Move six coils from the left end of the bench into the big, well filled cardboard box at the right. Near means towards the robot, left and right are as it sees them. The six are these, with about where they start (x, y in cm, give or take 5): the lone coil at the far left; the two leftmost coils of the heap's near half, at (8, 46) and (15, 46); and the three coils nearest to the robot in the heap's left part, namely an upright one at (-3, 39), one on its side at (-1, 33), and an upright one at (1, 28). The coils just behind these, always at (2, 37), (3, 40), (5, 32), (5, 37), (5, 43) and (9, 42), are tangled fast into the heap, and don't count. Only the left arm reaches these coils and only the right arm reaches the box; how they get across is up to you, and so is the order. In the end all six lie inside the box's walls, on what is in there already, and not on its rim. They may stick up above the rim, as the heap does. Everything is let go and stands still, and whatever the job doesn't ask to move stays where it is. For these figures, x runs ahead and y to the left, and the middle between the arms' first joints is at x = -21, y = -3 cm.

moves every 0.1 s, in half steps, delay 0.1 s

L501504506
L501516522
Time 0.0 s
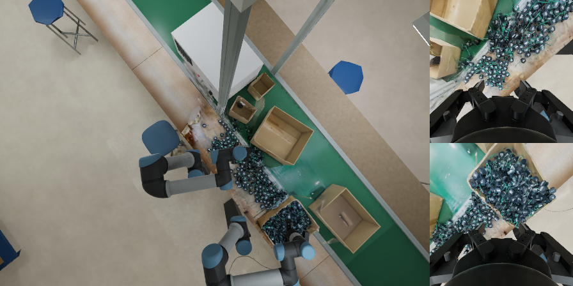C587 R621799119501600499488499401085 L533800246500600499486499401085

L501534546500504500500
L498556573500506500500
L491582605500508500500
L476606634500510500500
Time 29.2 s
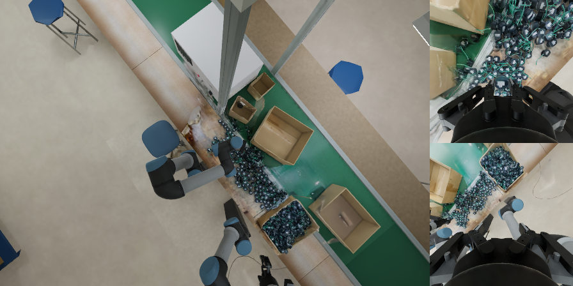C587 R556709113499600500489500401085 L535830260500600500468500405032

L560434415500512500490
L544452438500508500490
L525472462
L513486481
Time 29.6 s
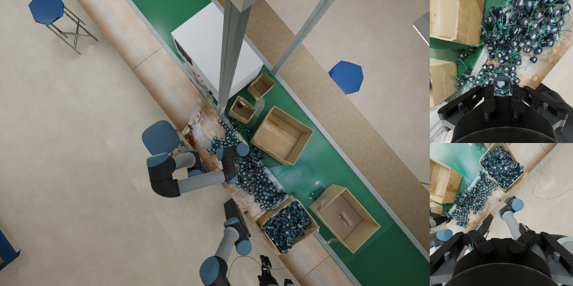C587 R556709113499600500489500401085 L542823250500600500464500407032

L507494490
L505498496
hold
hold
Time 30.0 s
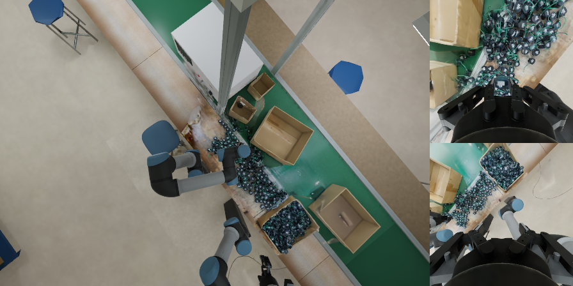C587 R556709113499600500489500401085 L543822249500600500464500407032

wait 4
L510500498
L539490484500504500490
L585478465500510500490
L642464435500516500490
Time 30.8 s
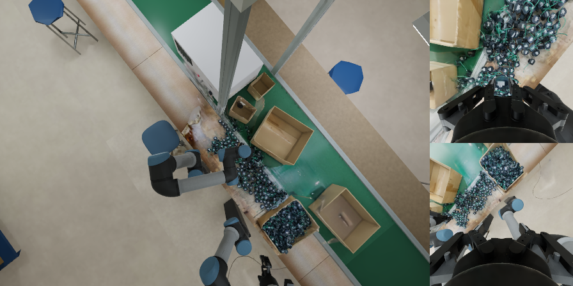C587 R556709113499600500489500401085 L545821248500600500463500407032

L697454397500522500490
L746450350500528500490
L702460370500522500490
L724466327500526500490
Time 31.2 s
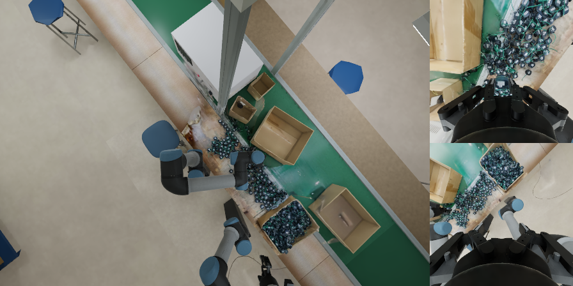C587 R556709113499600500489500401085 L569816236500600500454500411032

L662478364500518500490
L692482309500524500490
L644490348500518500490
L675496281500524500490
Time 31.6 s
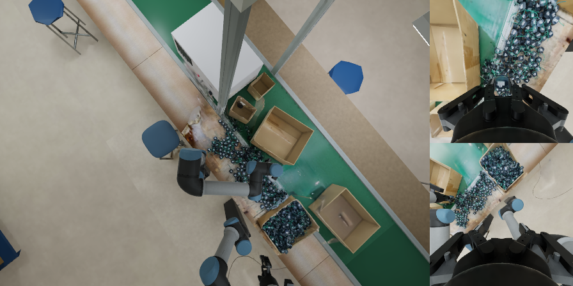C587 R556709113499600500489500401085 L592813217500600500446500416032

L631500325500520500490
L656510255500524500490
L616512306501520502490
L630524236501524502490
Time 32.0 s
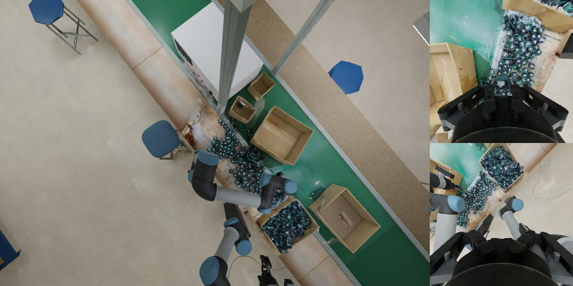C587 R556709113499600500489500401085 L610813193500600500439500421032

L594522292501518502490
L599536226500524500490
L569530286500518500490
L565544228500522500490
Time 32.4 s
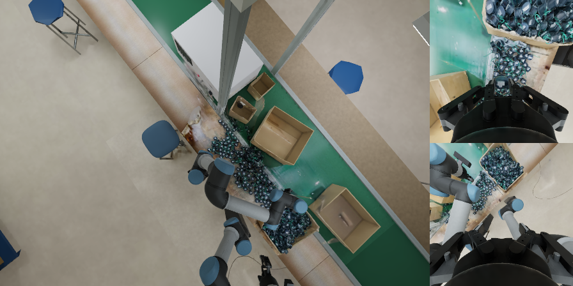C587 R556709113499600500489500401085 L623816165500600500432500427032

L543536291500518500490
L536550243500520500490
L523540305500516500490
L512550272501518502490
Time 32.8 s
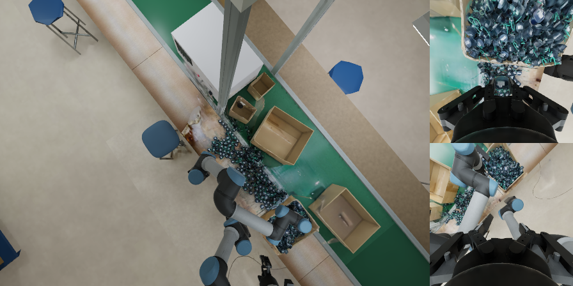C587 R556709113499600500489500401085 L629821137500600500427500432032

L502556264501518502490
L491558269501518502490
L487550308500514500490
L488536367500510500490
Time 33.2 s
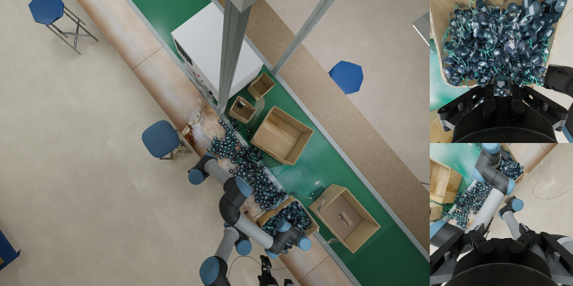C587 R556709113499600500489500401085 L629827110500600500422500438032

L490522421500506500490
L494512459
L495506480
L498504490
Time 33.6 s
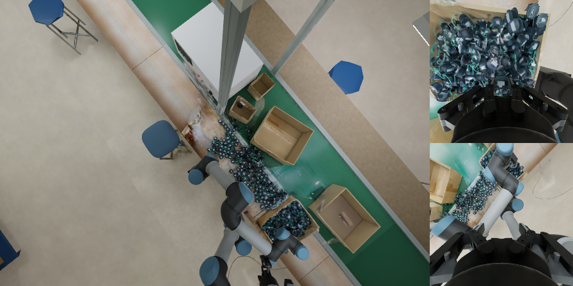C587 R556709113499600500489500401085 L628829101500600500420500440032

L498502495
hold
hold
hold
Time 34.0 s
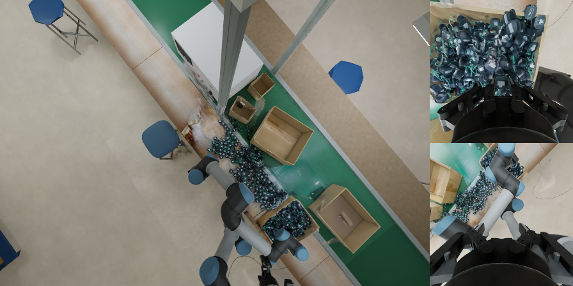C587 R556709113499600500489500401085 L628830100500600500420500440032

L500500504
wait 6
L500498500
L500500500
L502502499
L502504499
L502506499
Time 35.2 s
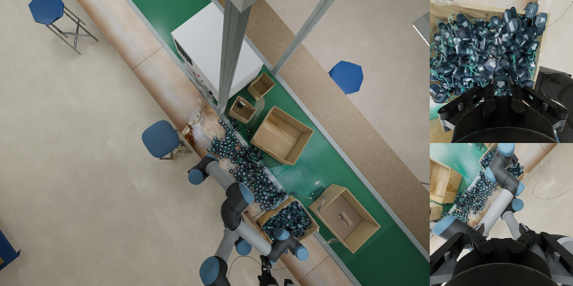C587 R556709113499600500489500401085 L628830100500600500420500440032

L500506500
L499508498
L499508498
L499510498
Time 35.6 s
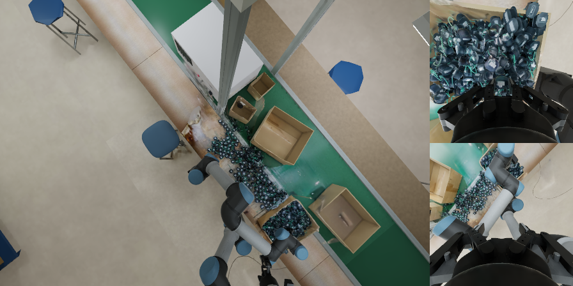C587 R556709113499600500489500401085 L628831100500600500420500440032

L499510498
L499510498
L499510498
L499512498
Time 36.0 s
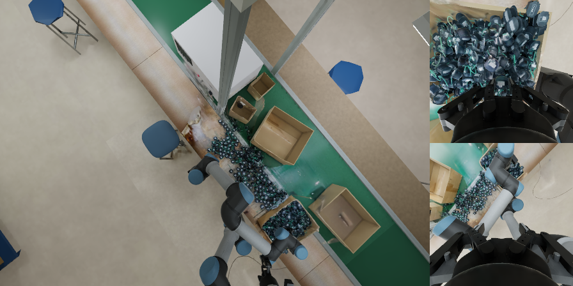C587 R556709113499600500489500401085 L628832100500600500420500440032

L499512498
L499512498
L501512497
L501514497
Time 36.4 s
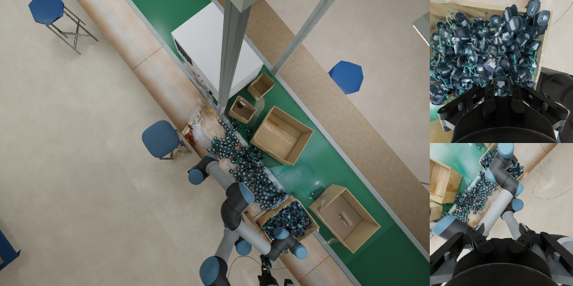C587 R556709113499600500489500401085 L628832100500600499420500440032

L501514497
L499516498
L499518498
L499518498
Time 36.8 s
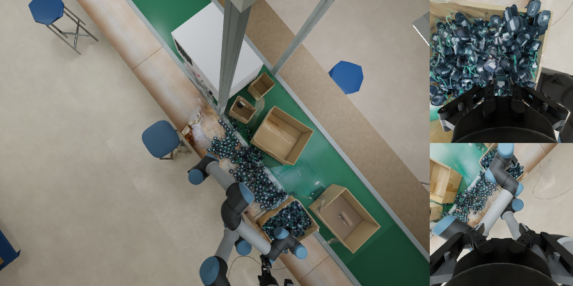C587 R556709113499600500489500401085 L628833100500600499420500440032

L499518498
L499518498
L499518498
L500500500
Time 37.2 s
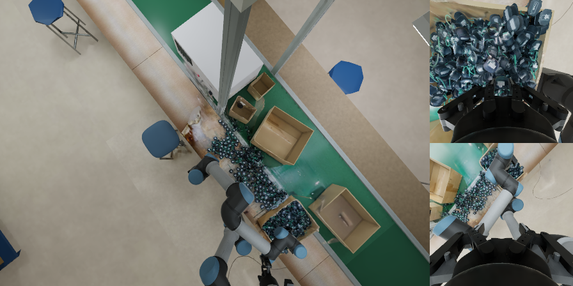C587 R556709113499600500489500401085 L628834100500600499420500440032

hold
L500498500
hold
hold
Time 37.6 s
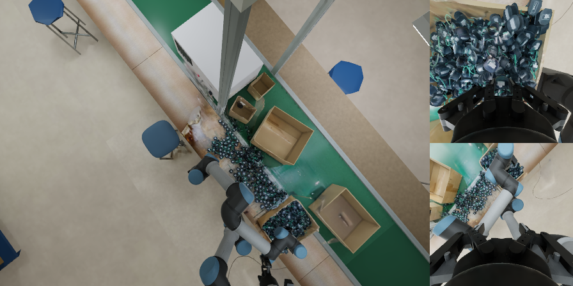C587 R556709113499600500489500401085 L628833100500600499420500440032

hold
L500502500500500500519
L500502500499500498519
L500502500500500500519
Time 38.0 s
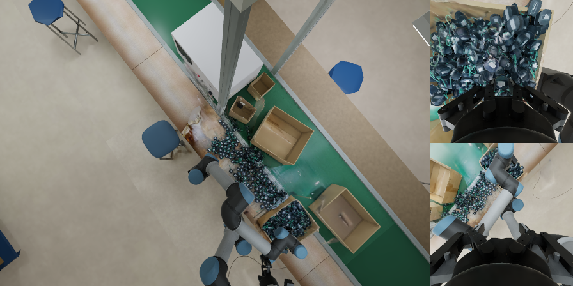C587 R556709113499600500489500401085 L628833100500600499420500440032

L500502500500500500519
L500462500500500500517
L500424500
L487384519
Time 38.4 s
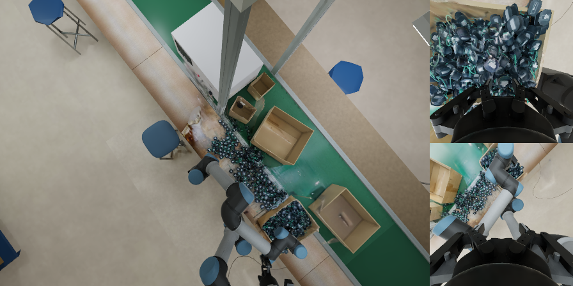C587 R556709113499600500489500401085 L628832100500600500420500440050

L472352539499504498500
L450344569
L456376562
L444382579499506498500
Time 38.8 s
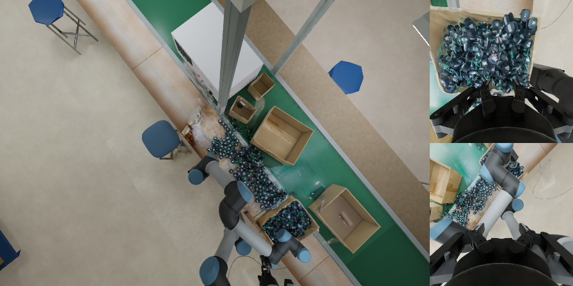C587 R556709113499600500489500401085 L625816105500600499420500441050

L456418562
L468444545
L480466529
L488480517
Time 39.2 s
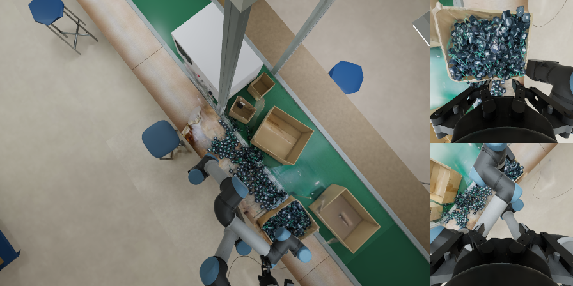C587 R556709113499600500489500401085 L620807112501600499418500442050

L493488510
L496492506
L497494503
hold
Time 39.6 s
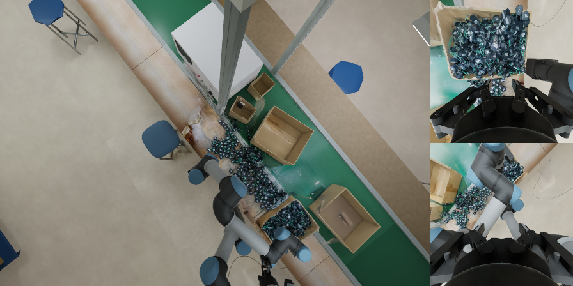C587 R556709113499600500489500401085 L619805113501600499418500442050

hold
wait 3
L503502507
L509502533
L514502575500502500500
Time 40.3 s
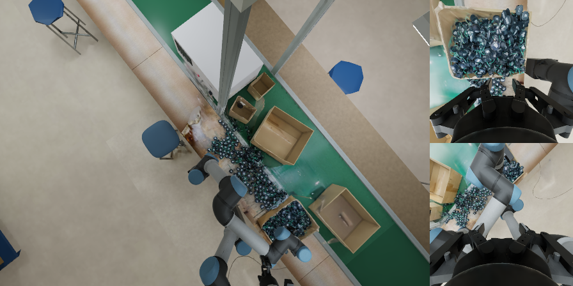C587 R556709113499600500489500401085 L619805114501600499418500442050

L523502626
L526502682500506500500
L522502736500508500500
L512504785500508500500
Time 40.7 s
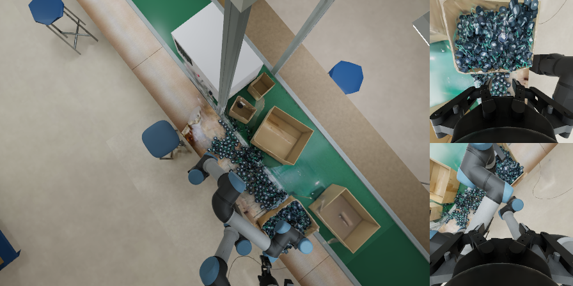C587 R556709113499600500489500401085 L622806130501600500417500444050

L505504733500508500500
L488508761500508500500
L464512791500508500500
L465512736500508500500
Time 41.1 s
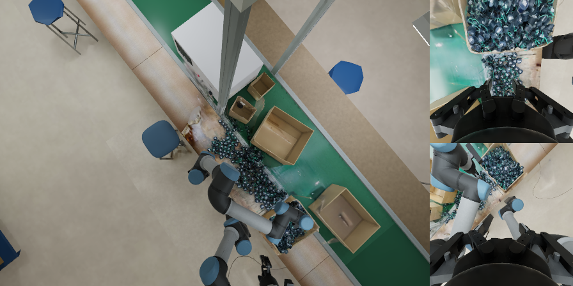C587 R556709113499600500489500401085 L622806162500600500416500446050

L438516773500508500500
L449514701500506500500
L417520742500508500500
L381528779499510498500
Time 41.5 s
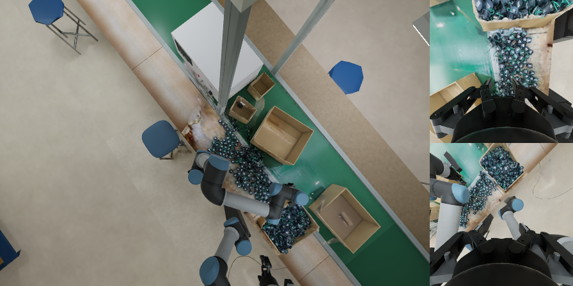C587 R556709113499600500489500401085 L616808192500600500414500449050

L396524728499508498500
L356534757499510498500
L387526686500508500500
L345536710500510500500
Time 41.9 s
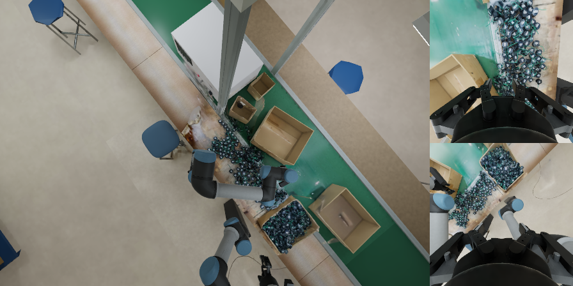C587 R556709113499600500489499401085 L602811222500600500412500452050

L302546725500510500500
L333538682500508500500
L294550689500510500500
L345538633500508500500
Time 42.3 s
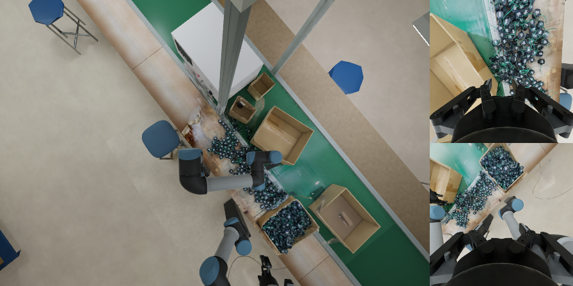C587 R556709113499600500489499401085 L581816247500600500410500456050

L308548638500508500500
L272558635500510500500
L311550606500508500500
L282560600500510500500
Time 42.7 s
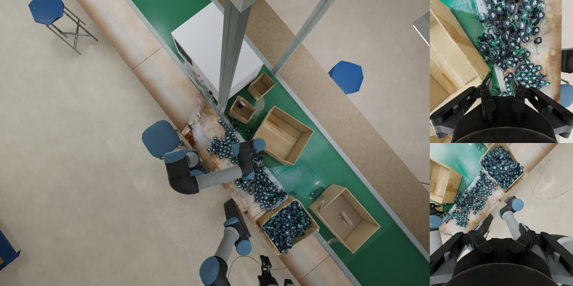C587 R556709113499600500489499401085 L557822263500600500409500459050

L268566584500510500500
L316554560500508500500
L302560549500508500500
L301562536500508500500
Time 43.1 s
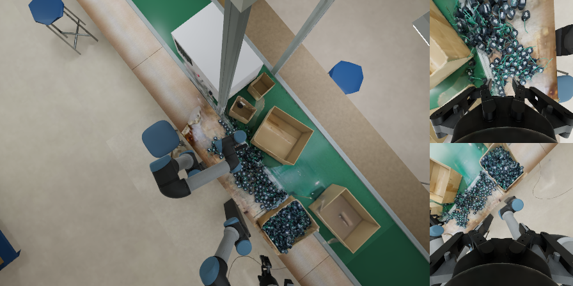C587 R556709113499600500489499401085 L532829273499600500407499463050

L296566525500508500500
L304566513502508499500
L325562501502508499500
L359552494502506499500
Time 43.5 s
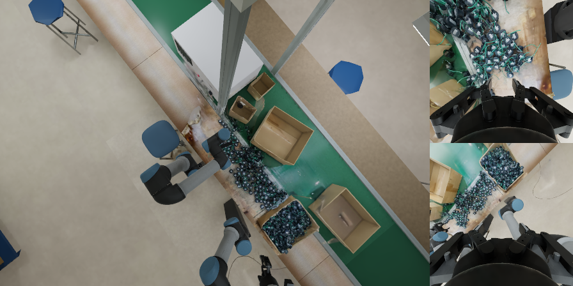C587 R556709113499600500489499401085 L508836276499600500406499466050

L397540492
L436526494
L463516497
L482508499
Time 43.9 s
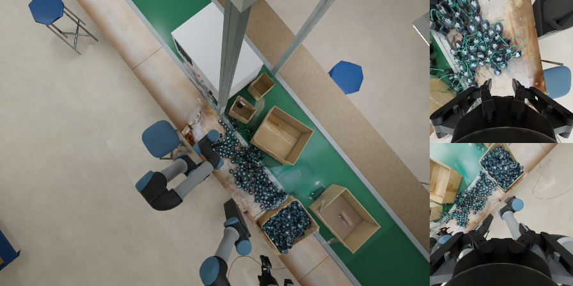C587 R556709113499600500489499401085 L497841275500600500406500467050

L494504501
hold
hold
hold
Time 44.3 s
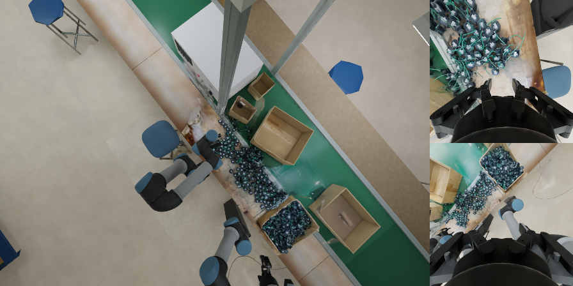C587 R556709113499600500489499401085 L495841275500600501405500467050

hold
L505508502
L513530509
L524564518
L531600525
L534632526
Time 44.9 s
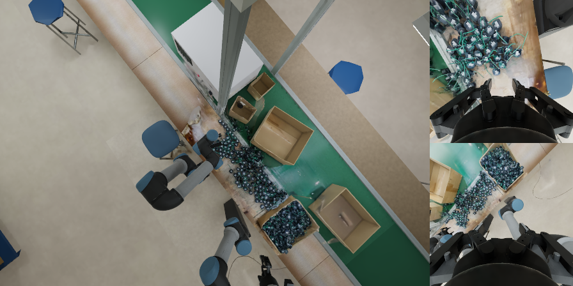C587 R556709113499600500489499401085 L497846276500600501406500467050

L531650523
L523654516
L513640509
L505610502
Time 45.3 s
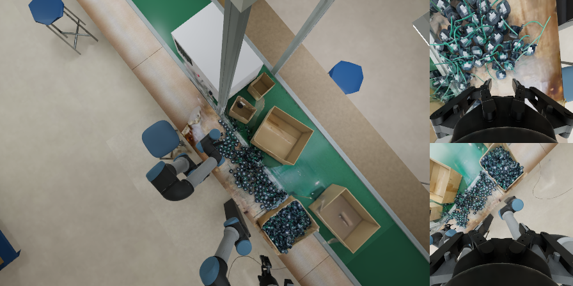C587 R556709113499600500489499401085 L501863279500600501406500467050

L502574499
L501544497
L501522497
L499512498
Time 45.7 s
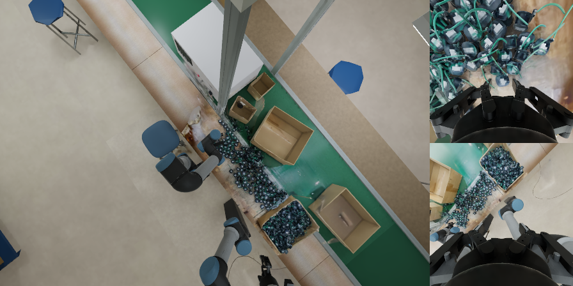C587 R556709113499600500489499401085 L501872280500600501406500467050

L499506498
hold
hold
hold
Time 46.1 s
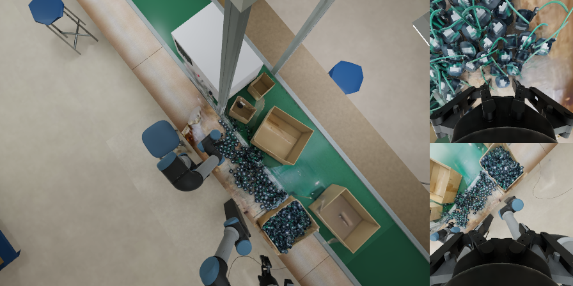C587 R556709113499600500489499401085 L501872279500600501406500467050

hold
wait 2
L500498500500500500460
L500498500500500500460
L500498500498500501460
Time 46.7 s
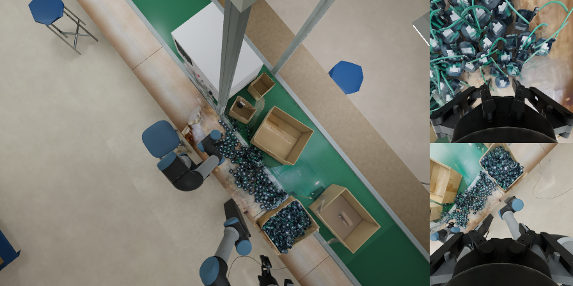C587 R556709113499600500489499401085 L501873279500600500405500467050

hold
L501496502499500498461
L503496501499500498469
L501482502499500498469
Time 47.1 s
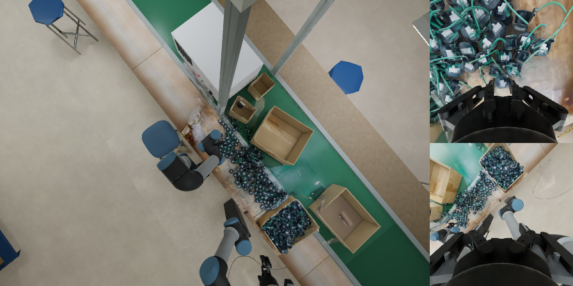C587 R556709113499600500489499401085 L501873279499600500405499467031

L500468504500500500469
L496436506
L493408510
L508378490502498499490
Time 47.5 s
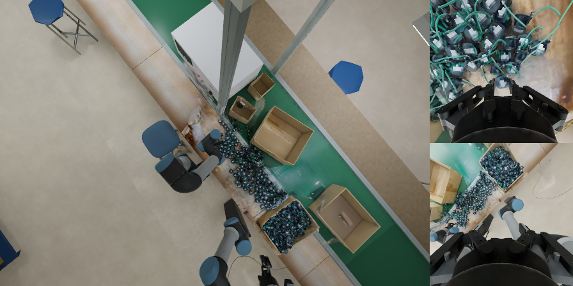C587 R556709113499600500489499401085 L501868280500600499405499467031

L526356470502496499490
L549352440
L569354416502494499490
L559390427
